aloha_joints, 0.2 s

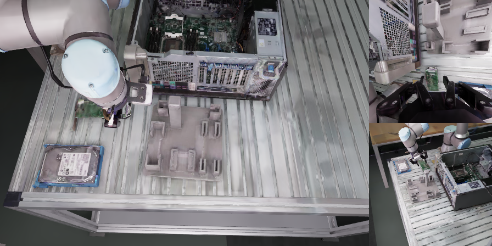R joints 13 -85 115 -98 -91 -254, 328 209 109, -35 -11 -93, 94 -5 -35, 59. Camera 682 388 700, -46 -1 -89, -3 100 0
[0.232, -1.483, 2.003, -1.718, -1.590, -4.434, 0.66]

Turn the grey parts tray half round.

[0.444, -1.546, 1.939, -1.868, -1.577, -4.199, 0.67]
